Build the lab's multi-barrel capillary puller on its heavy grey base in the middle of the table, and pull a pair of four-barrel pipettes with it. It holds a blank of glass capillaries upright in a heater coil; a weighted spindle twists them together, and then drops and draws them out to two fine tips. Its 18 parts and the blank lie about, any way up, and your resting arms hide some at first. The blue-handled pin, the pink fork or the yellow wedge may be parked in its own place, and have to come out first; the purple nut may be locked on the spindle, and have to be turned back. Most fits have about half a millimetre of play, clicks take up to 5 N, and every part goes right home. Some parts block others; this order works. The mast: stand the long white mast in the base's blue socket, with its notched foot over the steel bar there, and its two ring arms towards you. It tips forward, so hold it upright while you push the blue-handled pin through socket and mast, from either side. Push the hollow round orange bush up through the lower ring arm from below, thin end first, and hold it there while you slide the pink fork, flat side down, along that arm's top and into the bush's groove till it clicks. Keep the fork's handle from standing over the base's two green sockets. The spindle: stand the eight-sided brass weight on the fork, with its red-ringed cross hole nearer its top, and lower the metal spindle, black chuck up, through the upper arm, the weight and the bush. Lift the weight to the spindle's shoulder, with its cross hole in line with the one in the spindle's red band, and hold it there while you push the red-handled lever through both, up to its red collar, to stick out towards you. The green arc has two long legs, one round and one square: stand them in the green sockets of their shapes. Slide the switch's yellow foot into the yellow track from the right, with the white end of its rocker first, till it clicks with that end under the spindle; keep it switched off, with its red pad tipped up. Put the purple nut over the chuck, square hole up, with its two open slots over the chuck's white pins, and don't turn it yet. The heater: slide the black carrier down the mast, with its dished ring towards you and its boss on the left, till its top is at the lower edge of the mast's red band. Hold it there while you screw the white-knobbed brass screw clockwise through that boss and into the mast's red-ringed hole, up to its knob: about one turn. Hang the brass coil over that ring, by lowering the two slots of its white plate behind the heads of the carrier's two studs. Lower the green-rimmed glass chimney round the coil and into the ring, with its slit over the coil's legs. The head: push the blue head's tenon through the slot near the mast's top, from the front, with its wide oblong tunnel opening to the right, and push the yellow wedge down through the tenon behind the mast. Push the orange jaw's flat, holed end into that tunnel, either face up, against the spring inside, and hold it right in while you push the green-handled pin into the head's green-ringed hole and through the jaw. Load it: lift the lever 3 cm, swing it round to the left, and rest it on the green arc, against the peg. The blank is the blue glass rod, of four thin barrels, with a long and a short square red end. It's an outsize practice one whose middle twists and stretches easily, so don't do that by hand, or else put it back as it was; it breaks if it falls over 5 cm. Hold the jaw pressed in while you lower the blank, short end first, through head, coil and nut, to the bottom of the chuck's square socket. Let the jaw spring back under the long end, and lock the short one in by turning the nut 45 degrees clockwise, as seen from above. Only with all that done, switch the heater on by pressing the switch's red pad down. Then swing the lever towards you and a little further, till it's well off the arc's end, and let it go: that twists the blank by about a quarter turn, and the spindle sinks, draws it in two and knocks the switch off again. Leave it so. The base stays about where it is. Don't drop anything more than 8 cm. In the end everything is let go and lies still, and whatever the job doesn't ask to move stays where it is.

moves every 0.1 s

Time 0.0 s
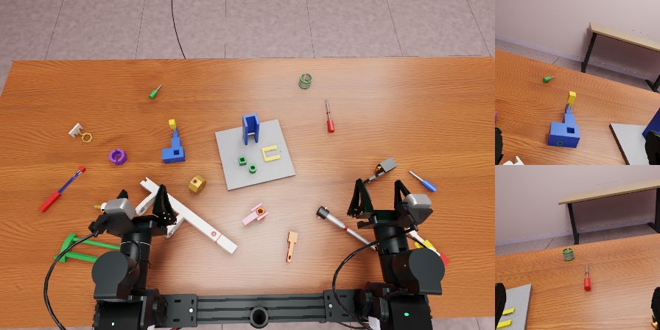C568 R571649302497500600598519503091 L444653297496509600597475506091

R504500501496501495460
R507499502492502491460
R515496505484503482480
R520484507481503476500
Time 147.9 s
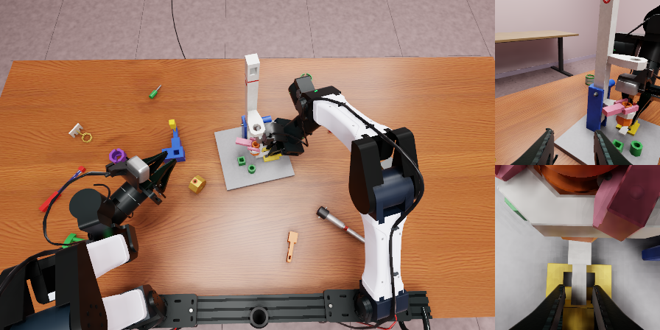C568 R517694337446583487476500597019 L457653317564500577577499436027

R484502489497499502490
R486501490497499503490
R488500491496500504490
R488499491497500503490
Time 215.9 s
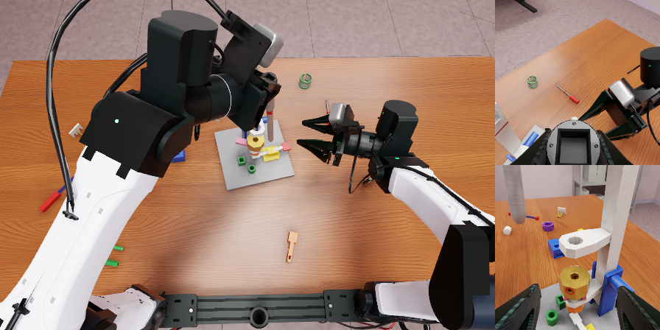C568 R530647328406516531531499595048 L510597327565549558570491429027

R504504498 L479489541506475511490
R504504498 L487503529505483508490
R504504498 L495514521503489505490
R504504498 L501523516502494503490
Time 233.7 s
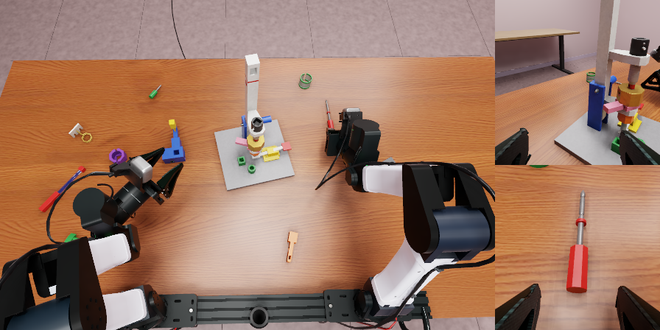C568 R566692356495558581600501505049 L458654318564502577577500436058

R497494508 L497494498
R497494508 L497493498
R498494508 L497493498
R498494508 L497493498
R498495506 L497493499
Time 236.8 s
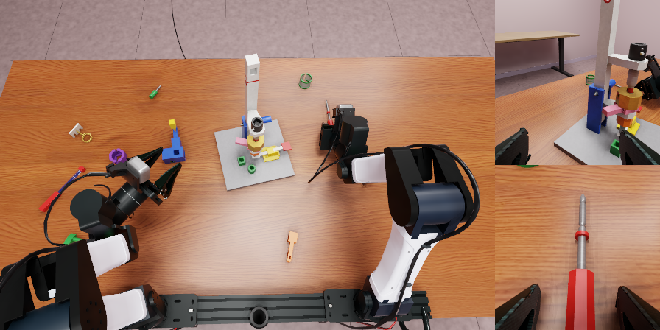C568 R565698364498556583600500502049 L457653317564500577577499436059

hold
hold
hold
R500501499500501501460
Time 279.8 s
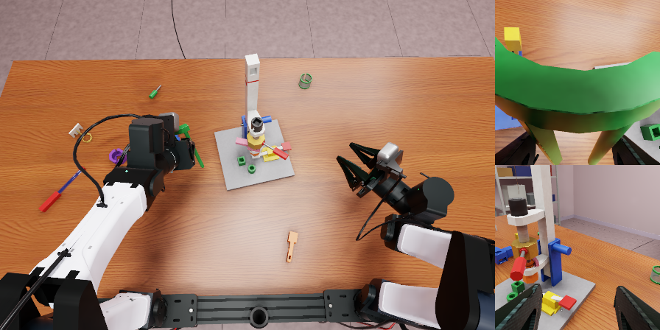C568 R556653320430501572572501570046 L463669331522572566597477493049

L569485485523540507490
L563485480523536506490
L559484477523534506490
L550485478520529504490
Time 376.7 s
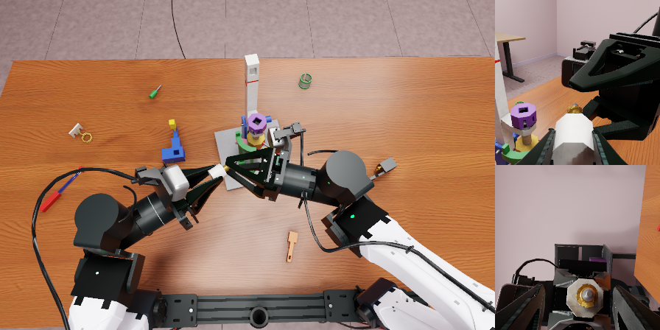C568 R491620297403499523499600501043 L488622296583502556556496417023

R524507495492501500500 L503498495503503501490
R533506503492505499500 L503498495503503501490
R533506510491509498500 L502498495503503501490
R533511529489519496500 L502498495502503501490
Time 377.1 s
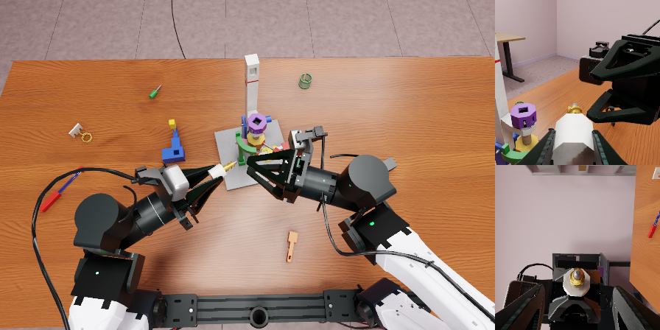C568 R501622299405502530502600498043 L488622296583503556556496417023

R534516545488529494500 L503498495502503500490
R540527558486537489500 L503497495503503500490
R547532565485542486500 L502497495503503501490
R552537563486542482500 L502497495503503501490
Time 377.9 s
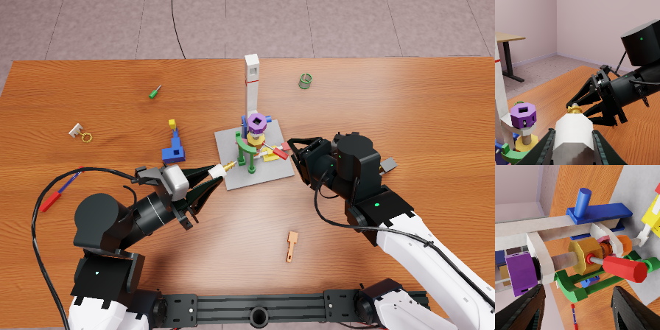C568 R527654323451553569532585458043 L488622296583503556556496417023

R556529525490528478500 L502498495503503501490
R563531518488528474500 L503498495503503501490
R570533513486529470500 L503498495503503500490
R578531504485528464500 L502497495503503500490
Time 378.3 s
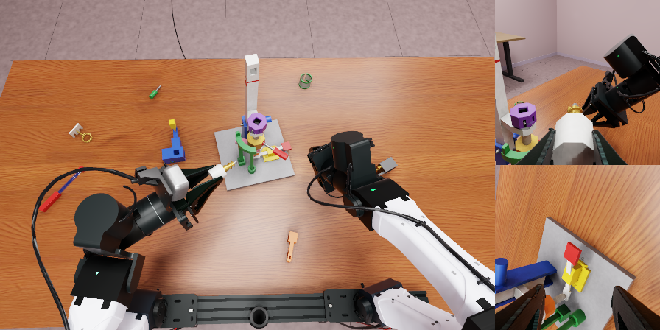C568 R545671324486576564545562436043 L488621296583502556556496417023

R583527497484527460500 L502498495502503501490
R583516491484524458500 L502499495502503501490
R581508487484522457500 L503498495503503501490
R571498489487518461500 L503497495503503500490
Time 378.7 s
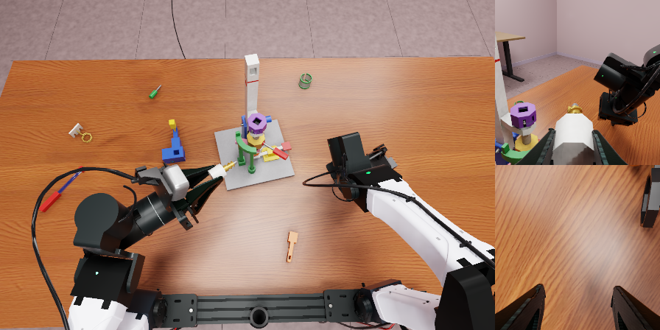C568 R569682317531586541552521417043 L488622296583503556556496417023

R563494491490514465500 L502498495503503500490
R548496499496511475500 L502498495503503501490
R536501505500509483500 L503498495503503501490
R523500506502508490500 L503498495503503501490
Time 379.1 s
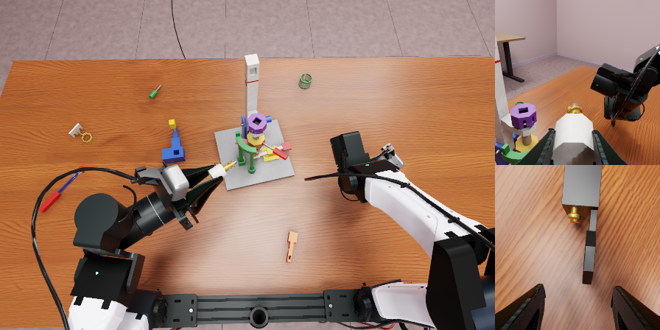C568 R581685316552579532551502414043 L488621296583502556556496417023

R515499502502507494500 L502498495502503501490
R511497501502507496500 L502498495502503500490
R510497501503507497500 L502498495503503500490
R509497501503507497500 L503498495503503501490
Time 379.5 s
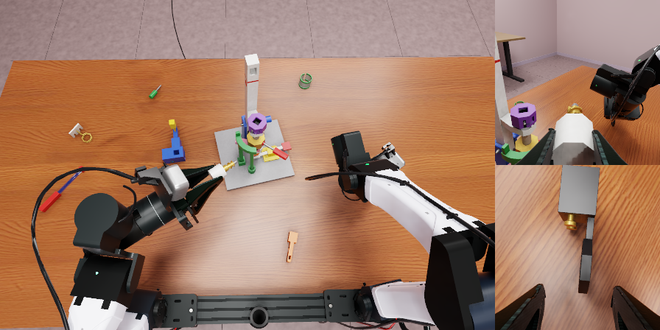C568 R583685316553578532551500414043 L488621296583503556556496417023

R508497501503507497500 L503498495503503501490
R508497501503507497500 L502498495503503501490
R508497501503508497500 L502498495502503501490
R508497501503508498500 L502498495502503500490
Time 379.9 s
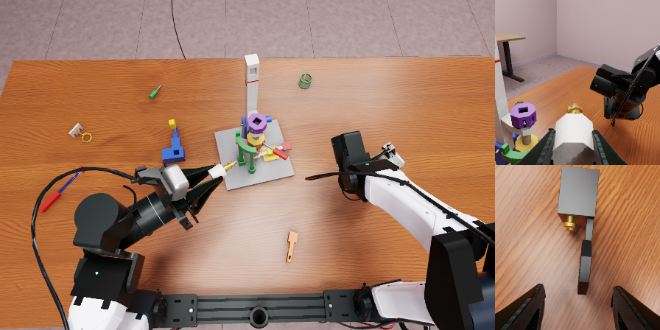C568 R583685316554578531551499414043 L488621296583503556556496417023

R507497501504507498500 L503498495503503500490
R507497501504507498500 L503498495503503501490
R507497501504507498500 L502499495503503501490
R507497501504507498500 L502499495503503501490
R507497500504507498500 L502499495502503501490
R507497500503507498500 L503499495502503501490
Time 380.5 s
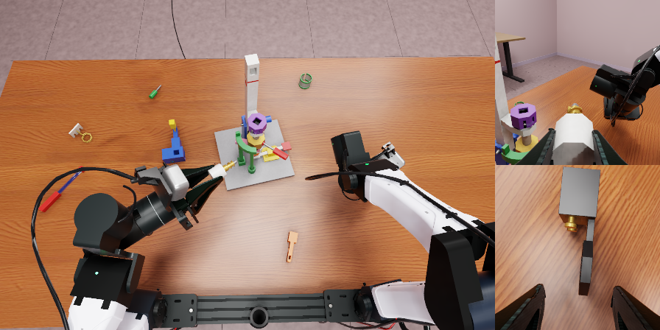C568 R583685316554578532551499414043 L488621296583503556556496417023

R508497500503508498500 L503499495502503500490
R508497500503508498500 L502498495503503500490
R507497500503508498500 L502498495503503501490
R507497500503507498500 L503499495503503501490
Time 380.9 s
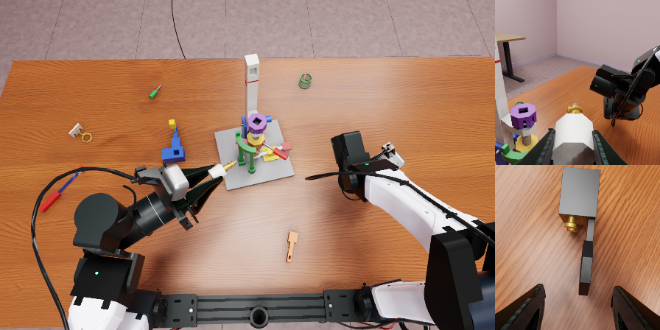C568 R583685316554578532551499414043 L488621296583503556556496417023

R507497500503507498500 L503498495503503501490
R507497500503507498500 L502499495503503501490
R507497500503508498500 L502499495503503500490
R508497500503508498500 L502499495502503500490
R507497500503507498500 L503499495502503501490
R506497501503506499500 L503500495502503501490
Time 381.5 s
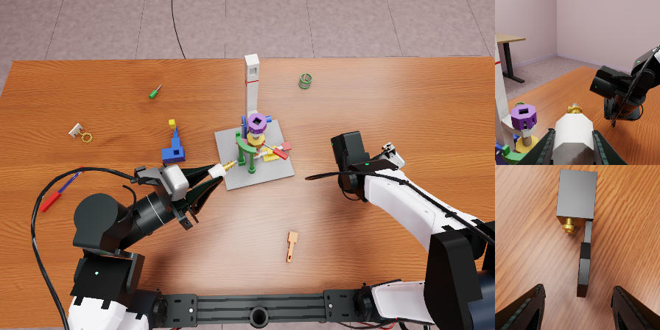C568 R583685316555577531551499414043 L488621296583502556556496417023

R506497501503506499500 L502499495502503501490
R505497501503506499500 L502499495503503501490
R505497501503506499500 L502499495503503501490
R509502502503507499500 L503499495502503501490
R512508504504507499500 L503499495502503500490
R515515506504507500500 L502499495503503500490
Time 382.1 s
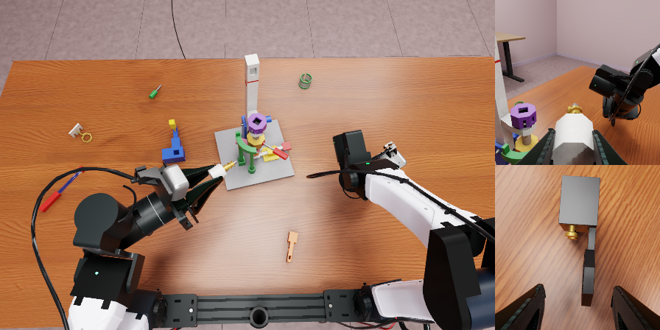C568 R585686318555577533549502413043 L488621296583502556556496417023

R517521503501507499500 L502499495503503501490
R516523499499506499500 L503499495502503501490
R513521499499505499500 L503500495502503501490
R509514497500504500500 L502499495502503501490
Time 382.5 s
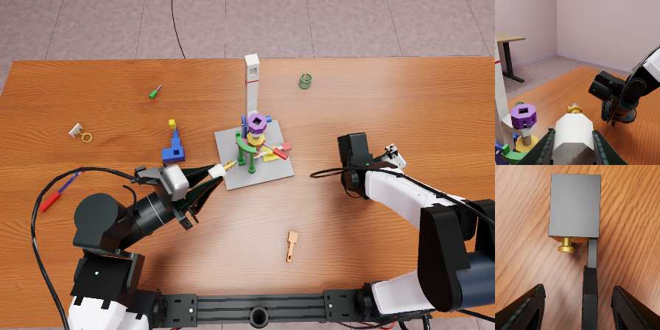C568 R588692320557576532547502412043 L488621296583502556556496417023

R506508497500504500500 L502499495503503501490
R504505496500504500500 L503499495503503501490
R503504497501504500500 L503499495503503500490
R503503497501504500500 L502499495502503501490
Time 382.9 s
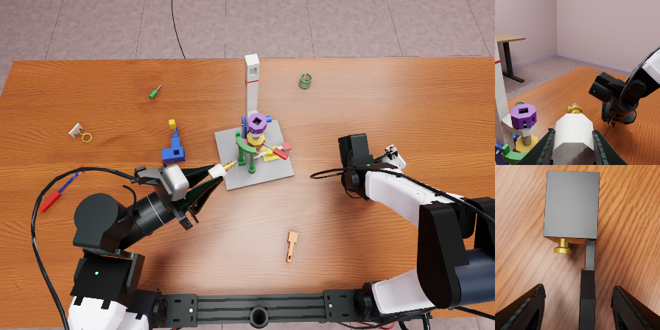C568 R589693319557576531547501412043 L488621296583502556556497417023

R503503497501504500500 L502499495502503501490
R503503497501504501500 L502499495502503501490
R503503497501504501500 L503498495503503500490
R503503497501504501500 L503498495503503500490
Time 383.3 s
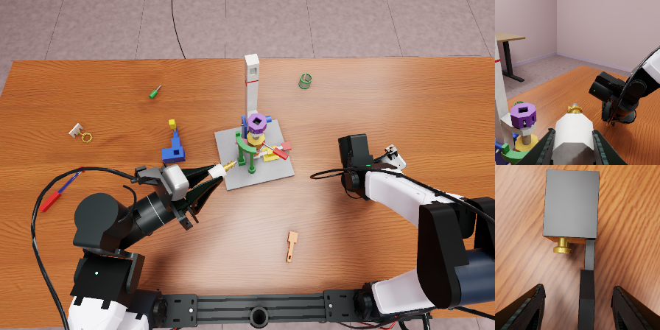C568 R589693319557576531548501412043 L488621296583503556556496417023

R503503498501504501500 L502498495503503501490
R503503498501505501500 L502499495502503501490
R502503498501504501500 L503499495502503501490
R502503498501504501500 L503499495503503501490
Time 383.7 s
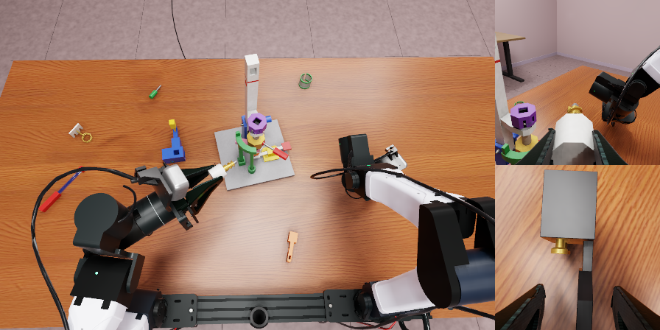C568 R589693319557576531547501412043 L488621296583503556556496417023

R502502498501504501500 L502498495503503501490
R502502498501504501500 L502498495503503500490
R502502498501504501500 L502498495503503500490
R502502498501504501500 L503499495503503501490
R502502498501504501500 L503500495502503501490
R502502499501503500500 L502499495502503501490
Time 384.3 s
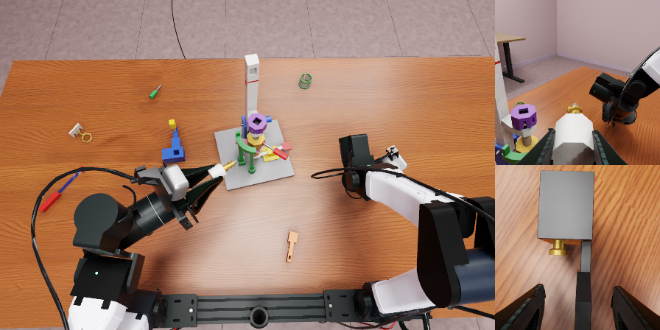C568 R589693319557576531546502411043 L488621296583502556556496417023

R501502499 L502499495502503501490
L503499495503503501490
L503498495503503501490
L502499495503503500490
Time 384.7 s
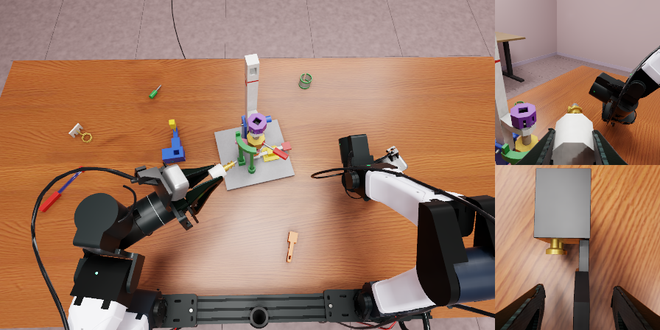C568 R589693319557576530545502411043 L488621296583503556556496417023

L502498495503503500490
L502499495503503501490
L503500495502503501490
L503500495502503501490
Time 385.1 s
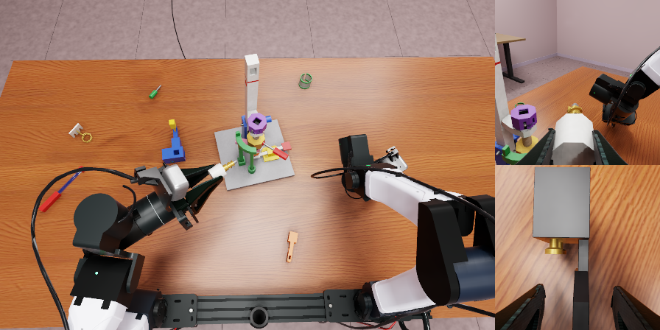C568 R590694319557576530544502410043 L488621296583502556556497417023

R501499500500500500460 L502500495502503501490
R501499500500500500460 L502500495502503501490
R500499500500500500482 L502500495502503501490
R500499500500500500494 L503499495502503501490
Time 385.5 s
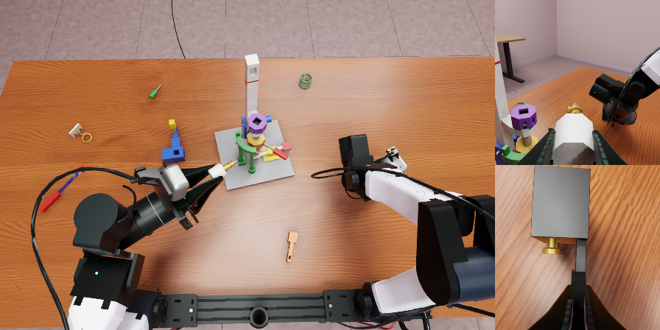C568 R590694319557576530544502410008 L488621296583502556556497417023

R500499500500500500494 L503499495502503501490
R500499500500500500494 L502499495502503501490
L502499495502503500490
L502498495503503500490
L502498495503503500490
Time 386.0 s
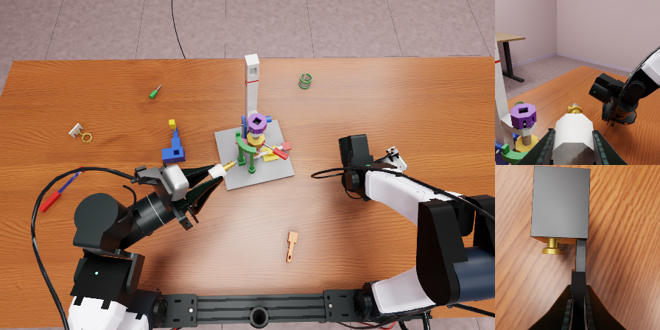C568 R590694319557576530544502410008 L488621296583502556556496417023

L503499495503503501490
L503500495502503501490
L503500495502503501490
L502499495502503501490
L502499495502503501490
L502499495502503500490
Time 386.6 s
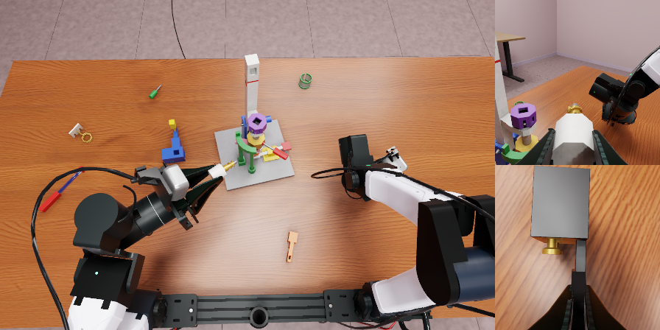C568 R590694319557576530544502410008 L488621296583503556556496417023

L502498495503503500490
L503499495503503501490
L503499495502503501490
L502499495502503501490
L502499495502503501490
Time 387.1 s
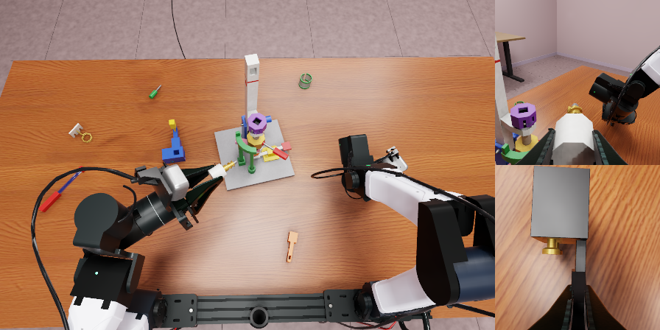C568 R590694319557576530544502410008 L488621296583503556556496417023

L502498495503503500490
L503498495503503500490
L503498495503503500490
L502499495502503501490
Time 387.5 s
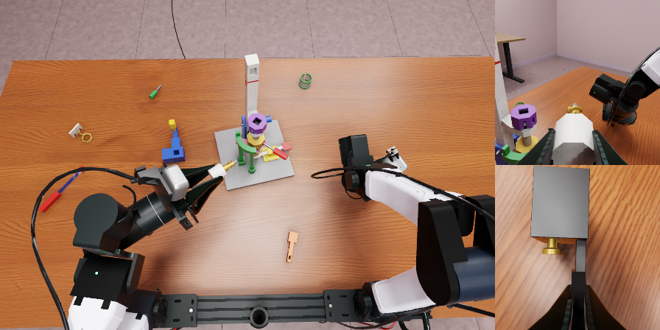C568 R590694319557576530544502410008 L488621296583502556556496417023

L502500495502503501490
L502499495502503501490
L503499495502503501490
L503499495502503501490
L502498495503503500490
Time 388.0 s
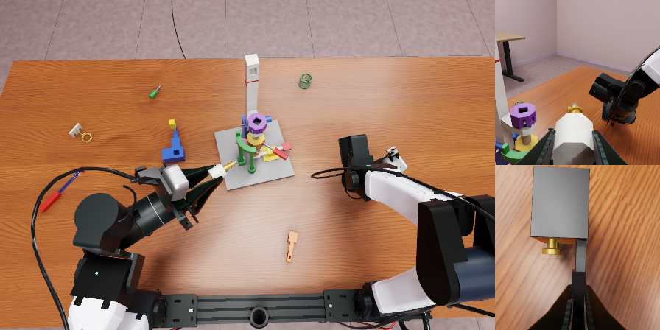C568 R590694318557576530544502410008 L488621296583503556556496417023

L502498495503503500490
L502498495503503500490
L503499495502503501490
L503500495502503501490
R500489501 L503497499497504498490
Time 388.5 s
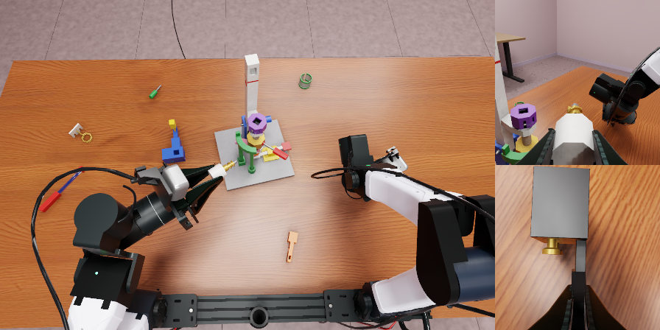C568 R590694318557577529544501410008 L488621296583502556556496417023

R500479501 L503494503493504495490
R498464510505500501494 L504490510484506489490
R496454519510500502494 L504488514477507485490
R490449533519500505494 L502486521468508480490
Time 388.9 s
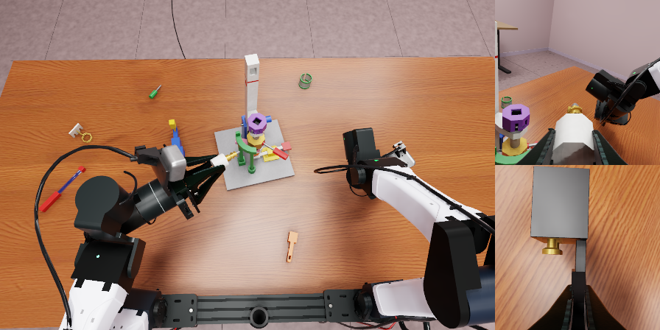C568 R590683319557576531544503410008 L489619301585503553552477418023

R485449543525501508494 L501486525462509477490
R479443550531500511494 L500488528457509476490
R475436554535499514494 L499491529454510475490
R464433554535495519494 L497493530454510475490
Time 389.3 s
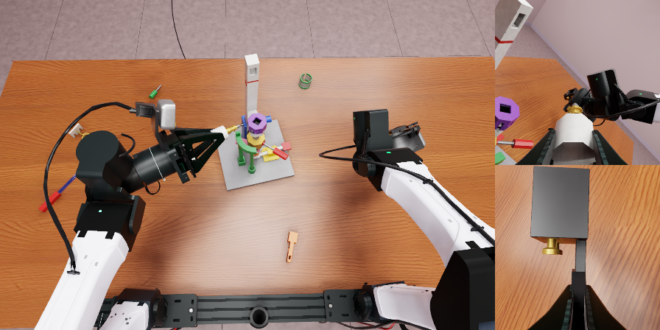C568 R586666333551568553541535416008 L488617314588504547538433436023

R456434554533491523494 L496496531453511475490
R442441553529483529494 L494502531451511477490
R431446551526477533494 L492505531450511478490
R422445545523471534494 L490508529452511479490
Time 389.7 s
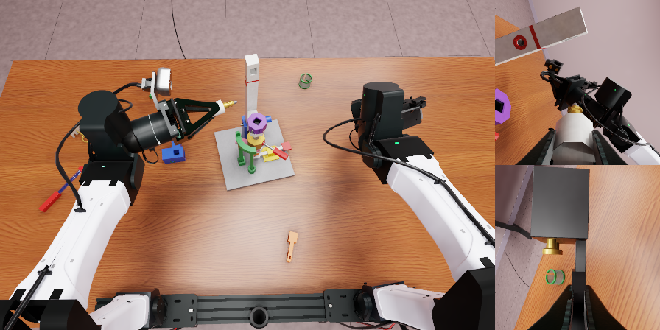C568 R571647350526557578535570438008 L486619328592504540515404475023

R416441539521467534494 L489510527453510480490
R415437530519464533494 L488514524455510482490
R414435522518461531494 L488515521458510484490
R415434511517459528494 L487516518462509486490
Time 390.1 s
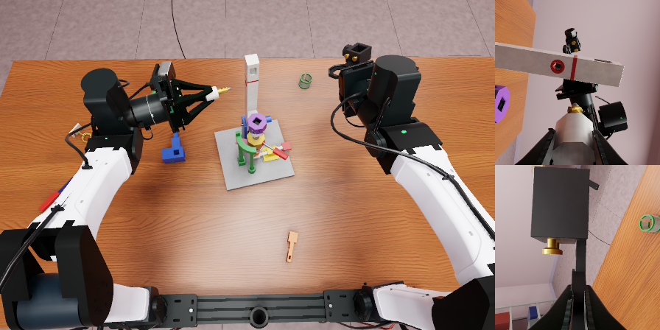C568 R551626359485538591524591466008 L483624339594503533496402518023

R415432501517457526494 L487516516464509487490
R419433489515456522494 L488514512470508490490
R424436480514455519494 L489513508474508492490
R429451471511454515494 L493507501484506495490
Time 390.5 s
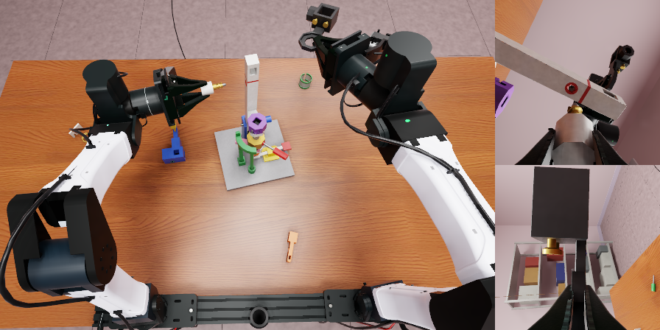C568 R531604358446514583510599490008 L480629344596502528488412547023

R431466464508453511494 L495503497491505497490
R437483457504453507494 L497501495496504498490
R442490454503453504494 L496501496498503499490
R453494455504458503494 L496503496499503499490
